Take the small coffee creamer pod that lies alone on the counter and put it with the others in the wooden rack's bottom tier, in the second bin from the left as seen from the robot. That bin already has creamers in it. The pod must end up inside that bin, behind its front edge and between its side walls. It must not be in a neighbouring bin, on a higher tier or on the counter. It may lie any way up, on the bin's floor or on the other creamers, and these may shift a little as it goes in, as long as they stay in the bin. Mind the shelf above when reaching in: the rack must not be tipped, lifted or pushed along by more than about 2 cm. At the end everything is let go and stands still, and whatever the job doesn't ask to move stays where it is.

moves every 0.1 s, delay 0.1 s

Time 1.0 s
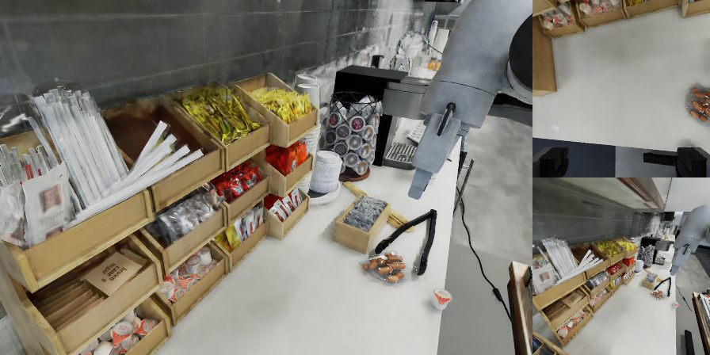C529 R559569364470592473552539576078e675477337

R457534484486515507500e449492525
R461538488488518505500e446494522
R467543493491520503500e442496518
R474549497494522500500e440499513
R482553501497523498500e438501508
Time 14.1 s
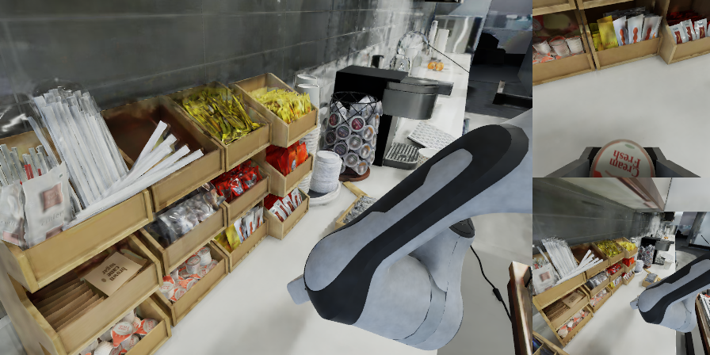C529 R521613366457580542573503568022e604503314

R416504496513481508500
R419502496514483510500
R421502494514484511500
R429503496513486510500e482575467
R437503499512488509500
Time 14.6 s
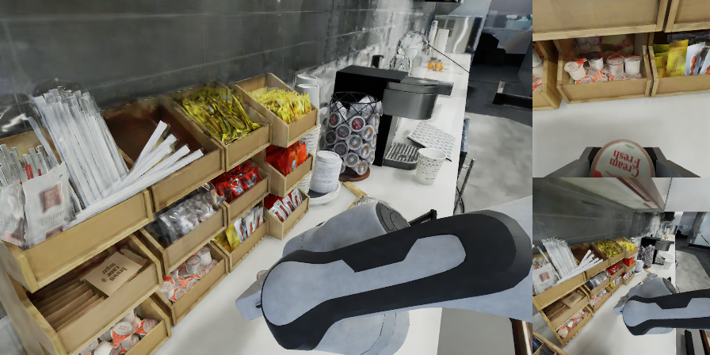C529 R496615362442572537557503582022e600522296

R449501501509490508500
R457498501507492507500
R469496501506494506500
R478495501504496505500
R484495502503497504500
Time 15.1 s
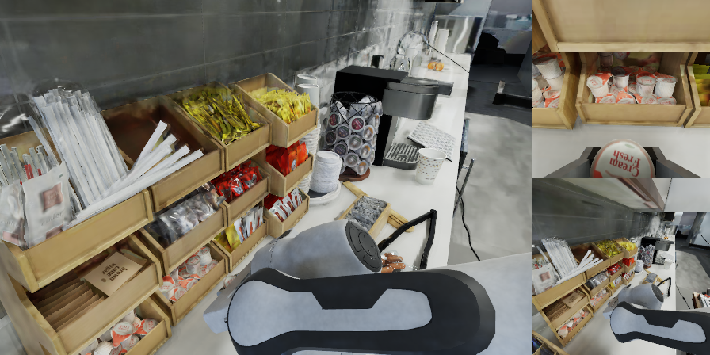C529 R485616362436567537551501586022e597535292

R488495502503497503500
R489494502503497503500
R489494502503498503500
R489495502503498503500
R489495502503498503500
